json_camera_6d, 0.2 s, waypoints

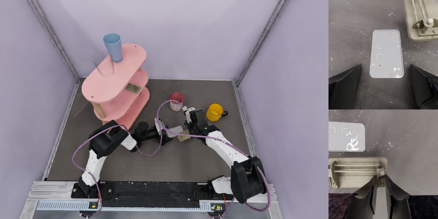R 161 124 981, -12 -4 99, 92 -38 10, 13. L 27 138 1039, 92 -16 35, 33 80 -49, 77. Camera 973, 2 -53 -85
{"right": {"position": [0.161, 0.124, 0.981], "rotation": [-0.369, -0.926, -0.079, 0.921, -0.376, 0.100], "gripper": 0.013}, "left": {"position": [0.027, 0.138, 1.039], "rotation": [0.201, -0.572, -0.795, 0.330, 0.804, -0.495], "gripper": 0.077}}

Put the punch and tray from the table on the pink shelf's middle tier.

{"right": {"position": [0.160, 0.123, 0.979], "rotation": [-0.368, -0.926, -0.087, 0.922, -0.375, 0.099], "gripper": 0.000}, "left": {"position": [0.032, 0.136, 1.040], "rotation": [0.194, -0.572, -0.797, 0.338, 0.802, -0.493], "gripper": 0.078}}
